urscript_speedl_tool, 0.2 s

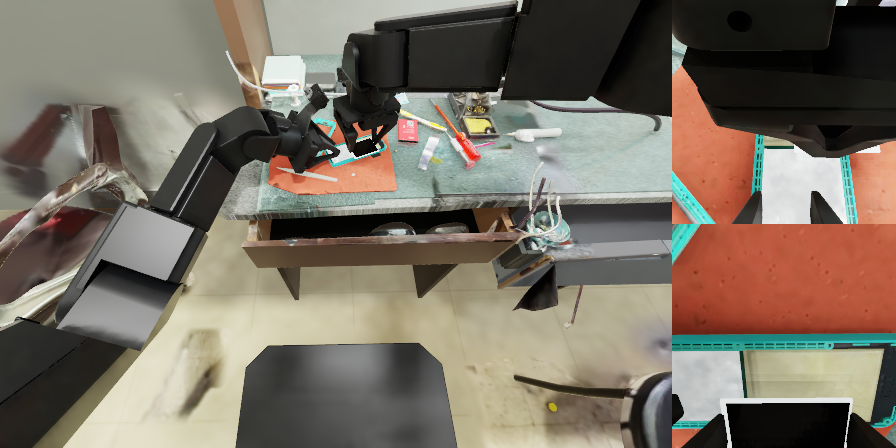R 51 390 404, 0 100 -1, 92 1 39, 52. L -9 401 398, 76 55 34, 40 1 -91, 22. Base. Camera 429, 0 87 49, 100 0 0

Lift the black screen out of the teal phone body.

speedl(in_tool([0.000, -0.018, -0.108, 0.11, -0.01, 0.01]), a=5) # right
rq_move(133) # right
speedl(in_tool([0.000, 0.000, 0.000, 0.00, 0.00, 0.00]), a=5) # left
rq_move(201) # left
set_base([0.000, 0.000, 0.00])
